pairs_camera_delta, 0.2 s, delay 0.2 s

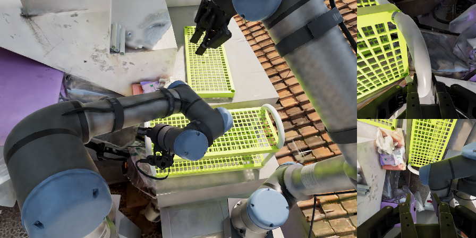R 51 -196 554, -45 54 71, 28 84 -46, 41. L -117 44 778, -50 -7 86, -85 -15 -51, 24. Camera 1019, 0 -57 -82

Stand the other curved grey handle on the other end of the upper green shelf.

R: position x=+0 y=+0 z=+0 grip=-1 | L: position x=+0 y=+0 z=+6 rotation rx=-0.3 ry=-0.5 rz=+0.3 grip=-24
